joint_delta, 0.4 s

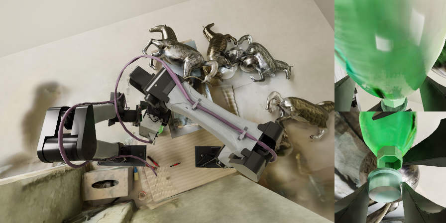R joints 54 101 91 -79 -13 -107, 195 44 404, -17 15 -97, 33 94 8, 34. L joints 4 97 24 -23 74 -86, 178 69 334, 4 -96 -28, 100 5 -5, 67. Camera 73 10 962, 19 2 -98, 2 -100 -1

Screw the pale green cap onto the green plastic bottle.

R510499478528504515466 L466462459636514296501
